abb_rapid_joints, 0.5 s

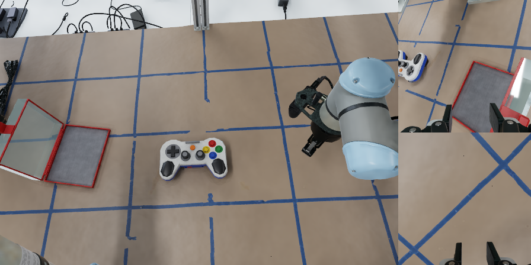R joints 85 -90 125 -125 -91 -51, 435 -282 122, 0 0 -100, 71 -70 0, 30. L joints -52 -118 -68 -122 76 -150, 517 523 264, -33 -57 -75, -30 82 -49, 45. Camera 171 -12 823, 42 4 -91, -3 -100 -6
T_ROB_R: MoveAbsJ [84.9,-90.0,124.9,-125.4,-90.8,-51.2], vmax, fine, tool0;
T_ROB_R: g_MoveTo 30.4;
T_ROB_L: MoveAbsJ [-52.3,-117.6,-68.4,-122.5,75.6,-149.6], vmax, fine, tool0;
T_ROB_L: g_MoveTo 44.8;

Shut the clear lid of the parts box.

T_ROB_R: g_MoveTo 30.2;
T_ROB_L: MoveAbsJ [-44.5,-123.8,-68.3,-124.1,68.4,-186.5], vmax, fine, tool0;
T_ROB_L: g_MoveTo 45.0;
